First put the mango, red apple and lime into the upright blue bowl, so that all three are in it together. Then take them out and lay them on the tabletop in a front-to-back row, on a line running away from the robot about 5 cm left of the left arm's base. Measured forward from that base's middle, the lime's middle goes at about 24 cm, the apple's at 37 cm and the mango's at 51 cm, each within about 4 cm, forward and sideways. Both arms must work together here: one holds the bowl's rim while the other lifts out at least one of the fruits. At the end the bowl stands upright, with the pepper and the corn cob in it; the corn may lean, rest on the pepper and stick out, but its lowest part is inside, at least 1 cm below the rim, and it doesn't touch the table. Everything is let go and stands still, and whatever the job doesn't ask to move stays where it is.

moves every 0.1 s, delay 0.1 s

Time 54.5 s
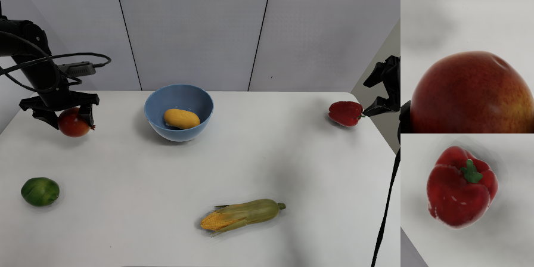C550 R620598368487596527467521408098 L421601345499600502599501513074

L466514484499489498490
L477510489500493498490
L490504494501497499490
L499500496
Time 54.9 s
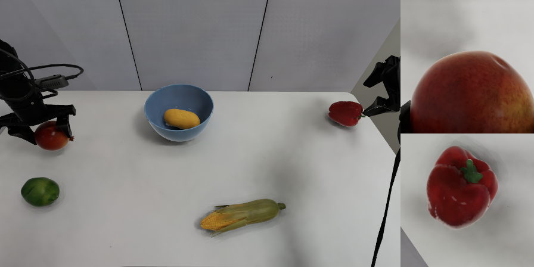C550 R620598368487596527467521408098 L405608339499600500596501530074

L503498498
L503497498
L503497498
L503497498
L503498498
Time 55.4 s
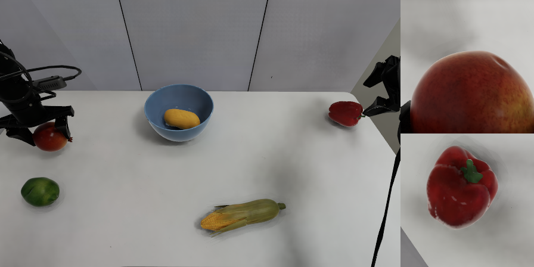C550 R620598368487596527467521408098 L405608339499600501595501530074

L503499498
L502500498
hold
hold
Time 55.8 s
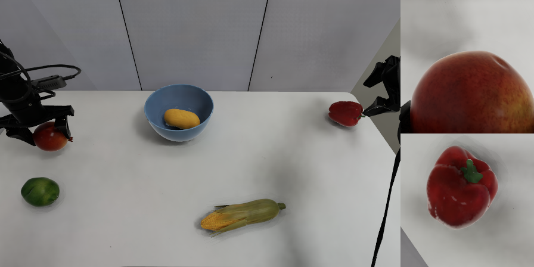C550 R620598368487596527467521408098 L405607339500600501595500530074

hold
L502509498
L502518498
L502525499
L501529502
L500526502
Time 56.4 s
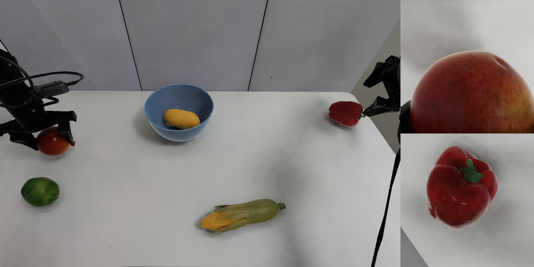C550 R620598368487596527467521408098 L406612337500600500596500529074

L500520503
L500512502
L500508502
L500506502500499500523
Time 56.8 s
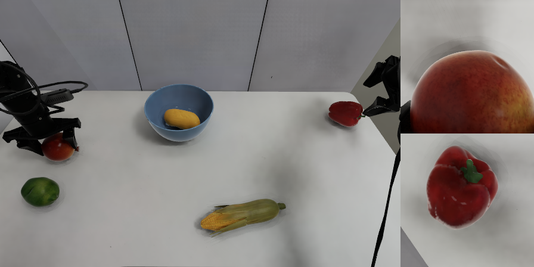C550 R620598368487596527467521408098 L406617337500600501596500529074

L500505501500500500523
L500504501500500500515
L500504501
L500504501
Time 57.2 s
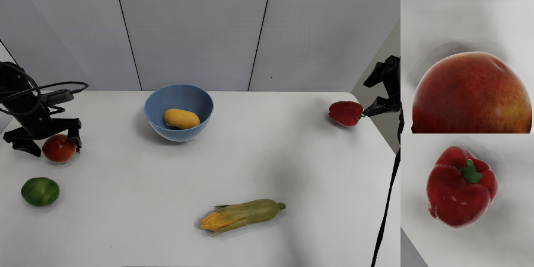C550 R620598368487596527467521408098 L406617338500600501596500529095

L500503500
hold
L500492500
L500484500
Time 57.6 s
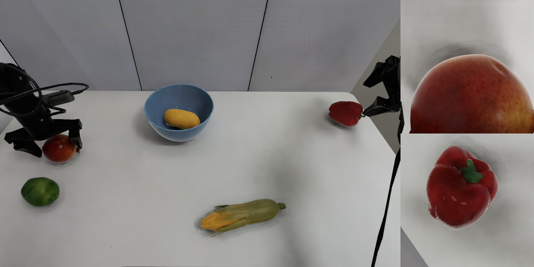C550 R620598368487596527467521408098 L406618338500600501596500529095

L500469499
L501455500
L516448505501498499496
L532446509502497499500
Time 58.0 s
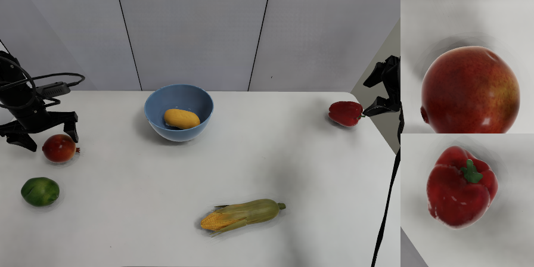C550 R620598368487596527467521408098 L406610338500600501596500529095

L551457514504490497492
L563467517506484495494
L568477519506477493492
L569481521506473491495
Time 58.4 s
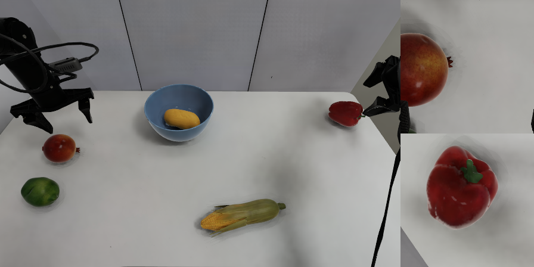C550 R620598368487596527467521408098 L423598344502600506592496539085

L569484522505471489493
L568487521504470488495
L568488521502469487500
L568488522502469486500
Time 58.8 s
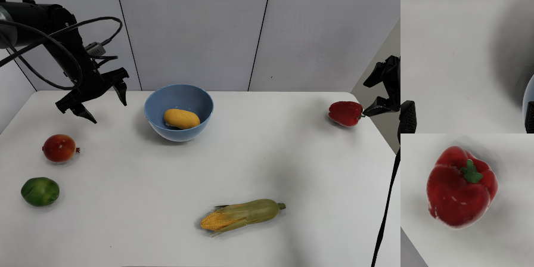C550 R620598368487596527467521408098 L447593351509599514575484564077

L568488523500471486500
L568487522499473486500
L562487518498481490500
L555487515498489493500
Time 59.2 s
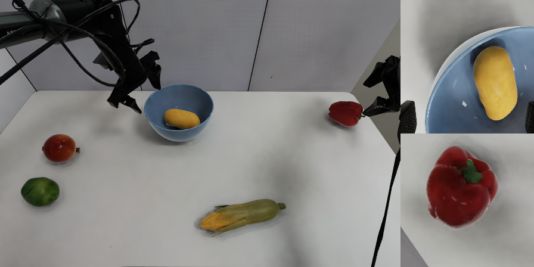C550 R620598368487596527467521408098 L471591360518596521549473583077

L538490509498496497500
L523492505
L509495501
L502496500
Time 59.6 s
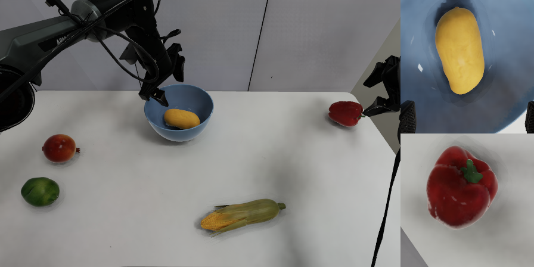C550 R620598368487596527467521408098 L484589364522596520543472586077

L498497499
L498497499
L498496500
L498496499
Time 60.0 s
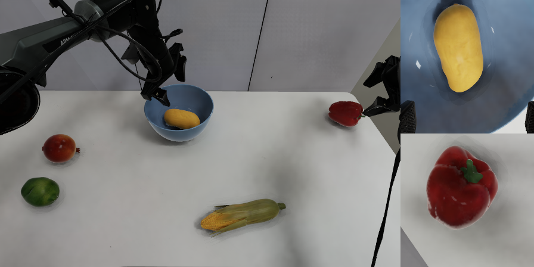C550 R620598368487596527467521408098 L485589364521596520543472586077

L498497499
L498498500
L499498500
L499498500
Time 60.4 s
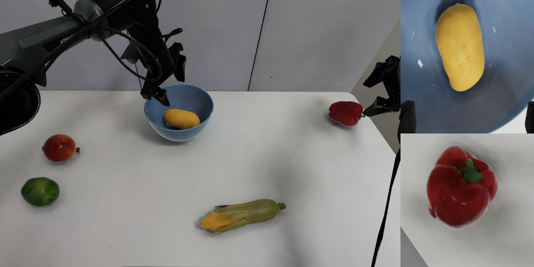C550 R620598368487596527467521408098 L485588363521596519542473587077

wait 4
R501507503499504500500 L502509502499499500500
R502514507498507500500 L504520504499498501500
R502523510495515500500 L508540507496493504500
R501530512493521499500 L511557510494489506500
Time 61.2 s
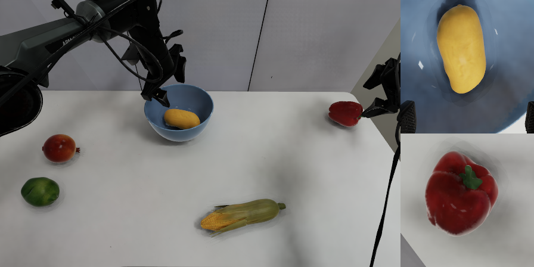C550 R621601368488596525462519410098 L485591364520596519541475588077

R498534512494517499500 L510563510495490505500
R496536511496511499500 L507561508496493504500
R497532510499505499500 L505550508498496502500
R499528511 L505540510
